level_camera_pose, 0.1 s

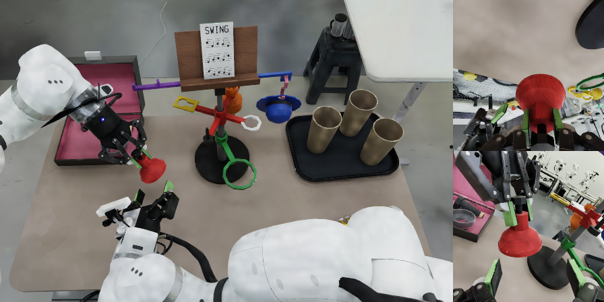R -187 772 385, 8 22 97, 89 -46 3, 87. L -226 752 454, 58 73 -35, 65 -16 75, 31. Camera 982, -1 84 54, 100 1 0
R453693346508522597589454503087 L444688363558573465565484575031

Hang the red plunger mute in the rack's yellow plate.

L445687362558573463566484573000
